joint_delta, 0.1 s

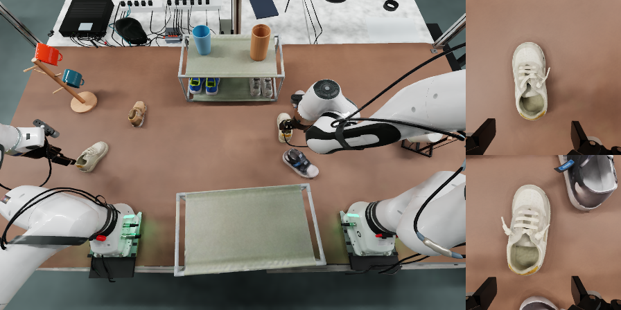R joints 46 1 -8 -149 -10 156 48, 376 -248 104, 14 -1 -99, -1 -100 1, 89. L joints 160 76 -106 -166 69 107 28, 246 713 144, 11 -8 -99, -56 -83 1, 89. Camera -50 18 932, 35 1 -94, -1 -100 -1

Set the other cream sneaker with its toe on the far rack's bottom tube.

R500509500508501498499501 L481490590506593539416500
